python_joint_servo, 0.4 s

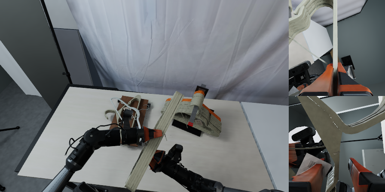R joints 67 71 -24 -1 -56 102, 137 42 324, 37 90 24, -9 29 -95, 44. L joints -18 61 -61 -84 54 11, 170 9 441, 21 -98 -5, -33 -12 94, 5. Camera -95 46 946, 66 4 -75, 9 -100 2
right.servo_j([1.175, 1.236, -0.425, -0.012, -0.986, 1.779])
right.gripper.move(0.044)
left.servo_j([-0.314, 1.056, -1.068, -1.462, 0.948, 0.195])
left.gripper.move(0.005)

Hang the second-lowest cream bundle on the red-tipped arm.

right.servo_j([1.164, 1.241, -0.424, -0.034, -1.000, 1.800])
right.gripper.move(0.000)
left.servo_j([-0.314, 1.056, -1.067, -1.461, 0.949, 0.196])
left.gripper.move(0.000)
